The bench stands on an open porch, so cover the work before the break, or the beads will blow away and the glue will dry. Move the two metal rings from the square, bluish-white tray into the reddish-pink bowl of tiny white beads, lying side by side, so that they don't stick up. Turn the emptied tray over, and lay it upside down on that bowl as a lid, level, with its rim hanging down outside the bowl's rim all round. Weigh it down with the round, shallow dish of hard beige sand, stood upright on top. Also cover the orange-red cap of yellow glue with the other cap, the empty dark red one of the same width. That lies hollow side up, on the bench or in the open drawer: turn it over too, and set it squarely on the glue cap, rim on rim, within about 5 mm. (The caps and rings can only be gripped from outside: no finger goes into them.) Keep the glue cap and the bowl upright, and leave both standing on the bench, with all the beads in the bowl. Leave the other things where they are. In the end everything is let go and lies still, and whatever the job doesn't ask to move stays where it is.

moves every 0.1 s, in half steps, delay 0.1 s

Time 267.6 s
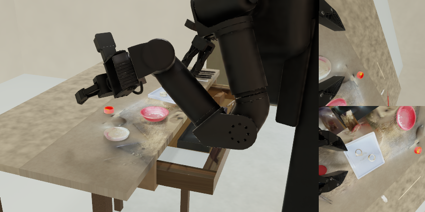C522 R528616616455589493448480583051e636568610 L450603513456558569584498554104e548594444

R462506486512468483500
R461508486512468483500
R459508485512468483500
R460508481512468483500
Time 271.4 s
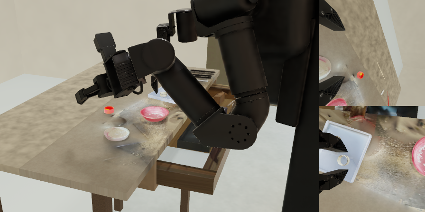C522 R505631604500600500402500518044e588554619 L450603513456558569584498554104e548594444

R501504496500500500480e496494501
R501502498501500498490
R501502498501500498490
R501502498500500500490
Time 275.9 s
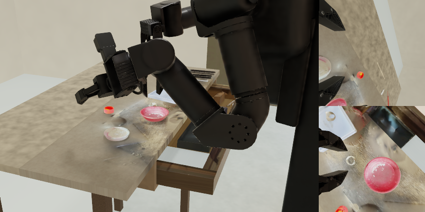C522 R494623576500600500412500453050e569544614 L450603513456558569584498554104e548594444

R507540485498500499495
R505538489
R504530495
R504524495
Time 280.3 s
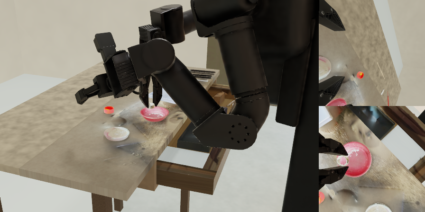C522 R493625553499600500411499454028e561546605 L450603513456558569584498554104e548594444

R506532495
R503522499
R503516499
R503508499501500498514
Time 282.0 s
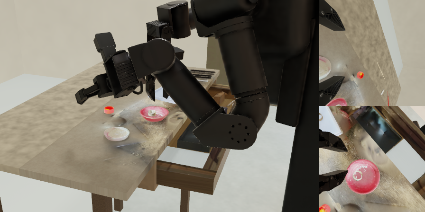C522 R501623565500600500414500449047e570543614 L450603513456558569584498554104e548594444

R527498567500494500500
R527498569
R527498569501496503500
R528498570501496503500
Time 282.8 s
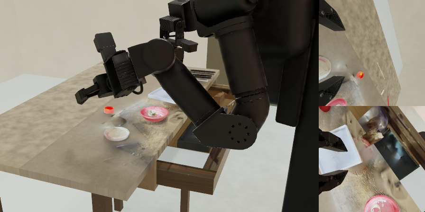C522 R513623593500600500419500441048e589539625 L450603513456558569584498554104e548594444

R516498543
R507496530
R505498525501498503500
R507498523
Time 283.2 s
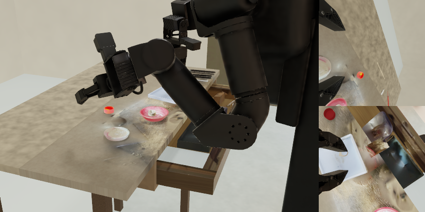C522 R517623599500600500420500440048e593538626 L450603513456558569584498554104e548594444

R509498526
R506498521
R503498518
R503498516
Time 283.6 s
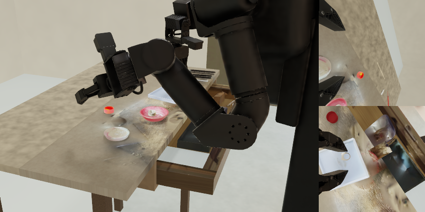C522 R518623603500600500420500439048e595538627 L450603513456558569584498554104e548594444

R503498516500498500500
R503498516
R502498515
R503498511
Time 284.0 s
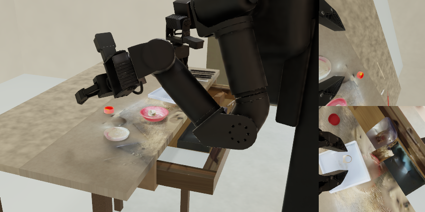C522 R519623605500600500421500438048e596537627 L450603513456558569584498554104e548594444

R500498506
R499496504
R499496504
R499498504
R499498504
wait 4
R497518503500496500494
R494534506500494500494
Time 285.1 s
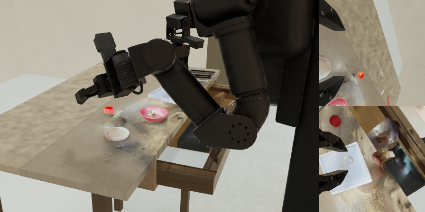C522 R519623606500600500421500439048e596537627 L450603513456558569584498554104e548594444

R497540501501496498495
R501538496
R502530494
R502524494
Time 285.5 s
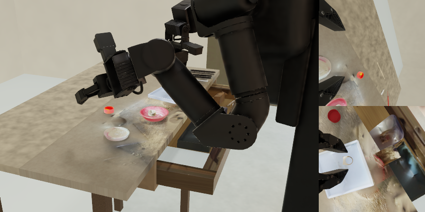C522 R518629608500600501422500437042e594539626 L450603513456558569584498554104e548594444

R502518494
R502512494
R502508494500498500472
R502504494500498500472
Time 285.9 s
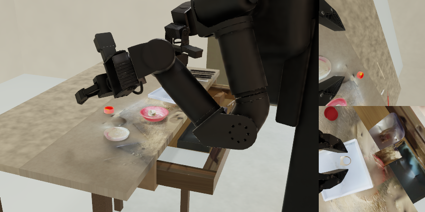C522 R518632608500600501422500437042e594540626 L450603513456558569584498554104e548594444

R502504492498498499480
R502504494498498499491
R501502496500500500491
R501502496500500500491
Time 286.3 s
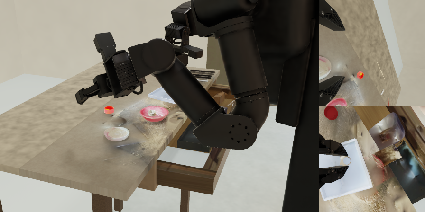C522 R518633608499600500423500436024e594540626 L450603513456558569584498554104e548594444

R500470494
R498436493
R477436478501502503490
R464456460501506503490
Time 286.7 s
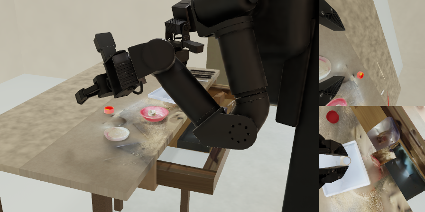C522 R519626606501600500423501437024e594539626 L450603513456558569584498554104e548594444

R464480441499506502490e473518487
R460488439501506503490e469524484
R465498432497506501490
R465498432497504501490
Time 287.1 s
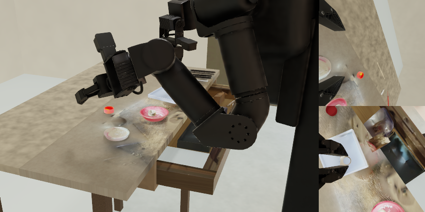C522 R512622596500600501419501441024e588541624 L450603513456558569584498554104e548594444

R465498437500506500490
R466498435499506502490
R466498435499504502490
R465496437500504500490
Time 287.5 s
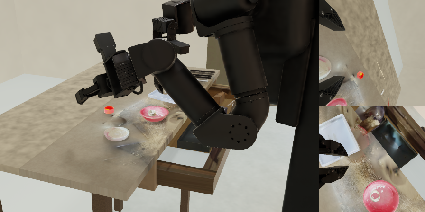C522 R505623583500600500416500445024e580544620 L450603513456558569584498554104e548594444

R463496438500506500490
R465498439499506502490
R478498462
R483498467500504500490
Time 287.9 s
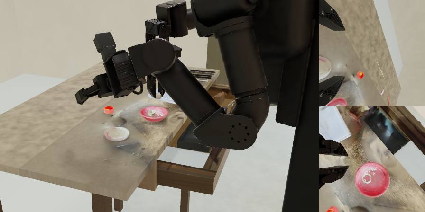C522 R499622571500600500414500448024e572546614 L450603513456558569584498554104e548594444

R477498468500506500490
R477498459
R488498479e480488490
R488498484500504500490e483486493
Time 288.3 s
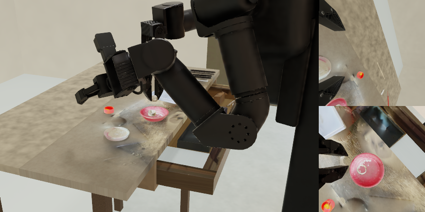C522 R495623564500600500413500450024e567547611 L450603513456558569584498554104e548594444

R485496487
R487496481
R490496486
R491496489502502501490
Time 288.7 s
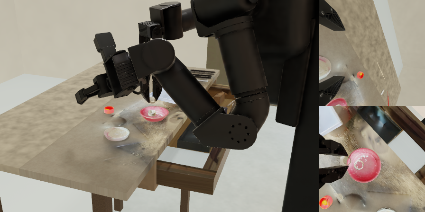C522 R493623561500600500412500452024e564546609 L450603513456558569584498554104e548594444

R492498491
R492498491
R492498491
R493498489500502500490
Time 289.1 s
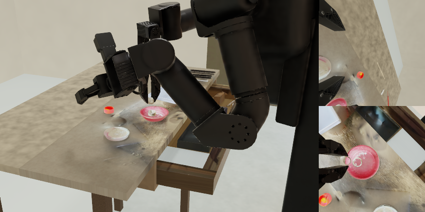C522 R492623559500600500412500453024e562546607 L450603513456558569584498554104e548594444

R495498494e492486500
Re495486503
R496494505
R496496501
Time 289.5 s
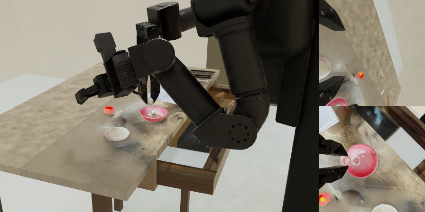C522 R492623558501600500412501453024e561544606 L450603513456558569584498554104e548594444

R497496501
R498498499
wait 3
R512504476
R523508453
R531514441
R530518444
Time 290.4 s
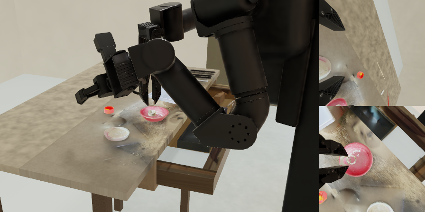C522 R493623553500600501411500454024e560545605 L450603513456558569584498554104e548594444

R522528465
R514538481
R508536494
R505530497
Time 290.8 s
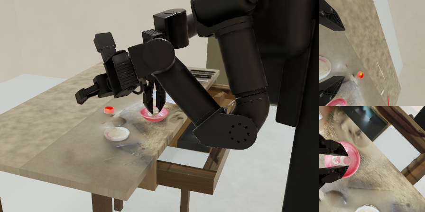C522 R497627547500600500412500453024e560548603 L450603513456558569584498554104e548594444

R503520499
R503516499
R501508498500500500514
R503506499500500500509
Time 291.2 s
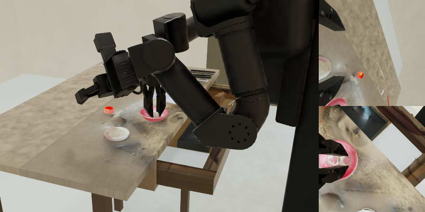C522 R497631547500600500412500453025e560550602 L450603513456558569584498554104e548594444

R503504499500500500506
R503504499
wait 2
R505470506
R505436510
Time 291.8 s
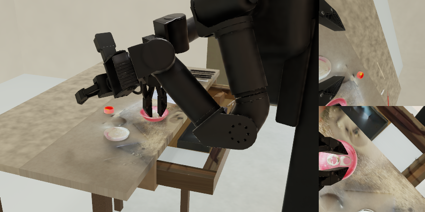C522 R498631546500600501412501453032e560550603 L450603513456558569584498554104e548594444

R507442530499516502500
R515468547499532502500
R530490558500536500500
R534498559500534500500
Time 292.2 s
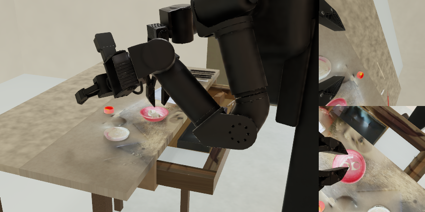C522 R501623553500600500406500467032e564547608 L450603513456558569584498554104e548594444

R536500559500534500500
R536500559500534500500
R536500559498534499500
R536500559498536499500
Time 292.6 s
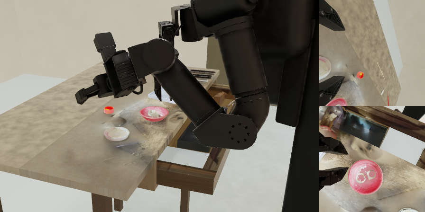C522 R508623565500600501400500491032e573548614 L450603513456558569584498554104e548594444

R533498561500536500500e542492526
R534500559500534500500e542490526
R533498563502534501500
R535498563500536500500
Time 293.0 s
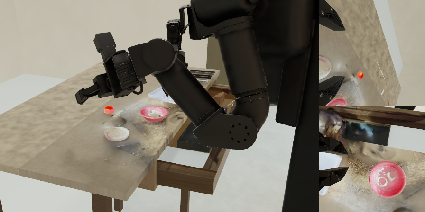C522 R515623577500600500402500517032e582548619 L450603513456558569584498554104e548594444

R520498536499520502500
R518500531500518500500
R520500536500522500500
R520500538500522500500
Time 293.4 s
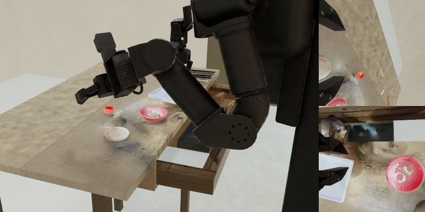C522 R520623586500600501406500534032e588548622 L450603513456558569584498554104e548594444

R512498521498512499500
R510498516497510501500
R510498520499512502500
R510500520500512500500
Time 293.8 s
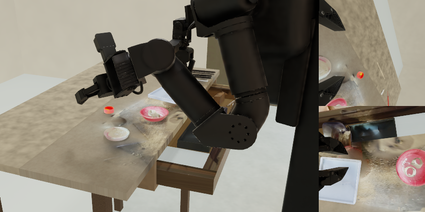C522 R522623590500600500410500543032e592549623 L450603513456558569584498554104e548594444

R508500515500510500500
R507500513500508500500
R507500513500506500500
R505498512500506500500
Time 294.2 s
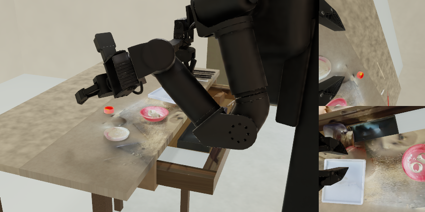C522 R524623594500600500413500549032e594549623 L450603513456558569584498554104e548594444

R505498510500506500500
R505498510500506500500
R504500508
R503500505
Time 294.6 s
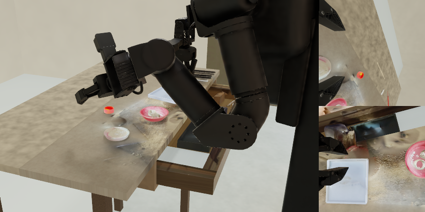C522 R525623596500600501415500552032e595549624 L450603513456558569584498554104e548594444

hold
hold
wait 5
R503516499500500500492
R504534499500500500492
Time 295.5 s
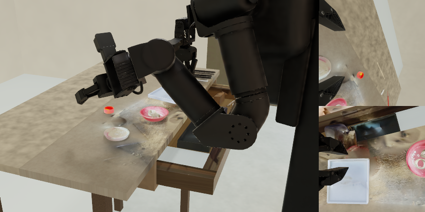C522 R525623596500600500415500553031e596549624 L450603513456558569584498554104e548594444

R508540500498500499494
R506536500
R504526501 Le495494482
R502522501 Le495492477
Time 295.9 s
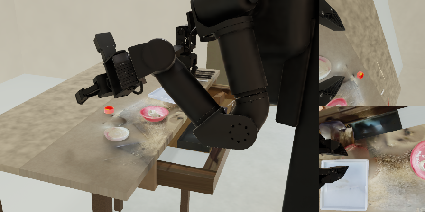C522 R526630596500600500415500553025e598553623 L450603513457557569584498554104e548594443

R500514500 L500502494
R499508497
R497504497500500500476
R498502499502500501476
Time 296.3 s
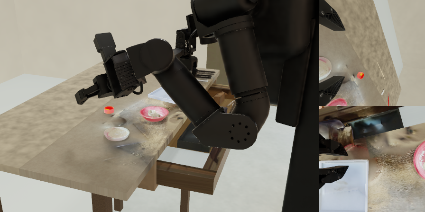C522 R526633596500600500415500553021e598554622 L450603513456558569584498554104e547593441

R498500499502500501484
hold
hold
hold
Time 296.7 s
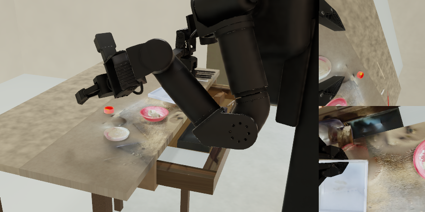C522 R526633596500600500415500553005e598554622 L450603513456558569584498554104e548593441

R500470500 L515500513513506493460
R500440500 L529502528526510489460
R494446506 L520508517522504490460
R487448502 L524510518523506488467e526492491
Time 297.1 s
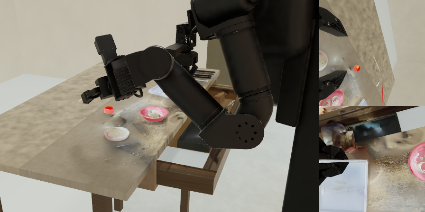C522 R526627595500600500415500553005e597551623 L454603517462551577586489549076e551593443

R483438493 L533504529529510486483e524490484
R481450494 L520514508516506490491
R479468493501484503496 L522512515518506489500
R479476487500470500496 L535506530529512486500
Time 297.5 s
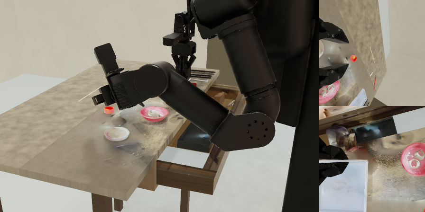C522 R524617594500600500414500551005e594546624 L459603521471540587588475541051e556592442

R473476487500466500496 L540508533534512484500e521492492
R472478489500466500496 L539510535534510484500e516488482
R469480486501466503496 L541518530527508479500
R466480483501466503496 L542514532525506474500
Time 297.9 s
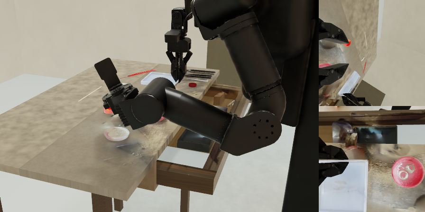C522 R520614591501600499405501530005e592543625 L466603528481522596588460527051e559591443

R464482480500464500496e471470499 L536506532520500469500
R462482482502464501496e468466496 L532508531513496464500e511492487
R459480485503464503496 L533508529511494464500e510490482
R462482482501464503496 L536512526511496464500
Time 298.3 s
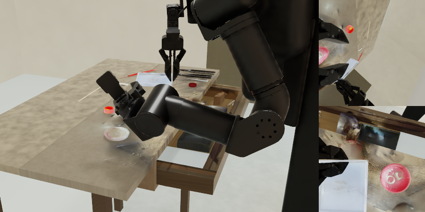C522 R512610585500600500400500500005e586538624 L474604535484510598574435519051e562590443

R462484482500466500496 L536510526512496462500
R462484482500466500496 L533506529512494462500e512490487
R476488490502480501496 L535508530512494462500e512488483
R489492501e490478499 L539512529510496461500
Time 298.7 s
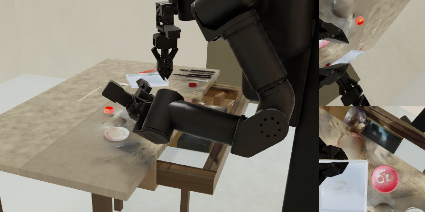C522 R506608581501600499403500476005e580535622 L480605541482506598556418515051e564589442

R497496503e497478501 L539512529510496461500
R496496505 L534508532514494462500e514488488
R497498503 L533510527511494466500e511488485
L533512523507498471500
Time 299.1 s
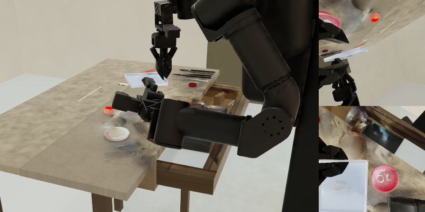C522 R505607581501600500403501474005e579532622 L486605547479502598530405508051e567587440

L526506519507498477500
L513504512504498487500e497492482
Re499484502 L512504510504498489500e491492474
Re499482502 L516506509504500489500
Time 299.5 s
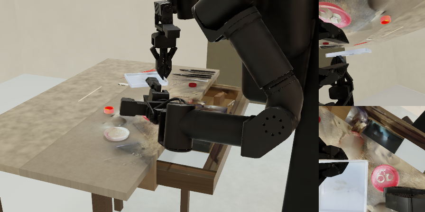C522 R505607581500600500403500474005e579532622 L491607551476501597513401504051e569585438

R501498504 L516506509504500489500
L510504509504498489500e490494478
L510502509504498489500e482492469
L518508508501502490500
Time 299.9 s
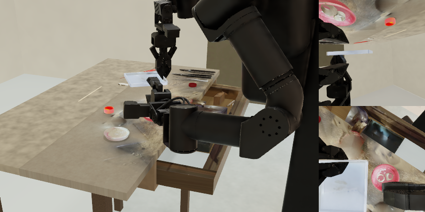C522 R505607581500600501403500474005e579531622 L492607552475499597505400501051e568584435

L514506509501500490500
L506504506502498494500e484494478
L503500503e481494475
L510504501
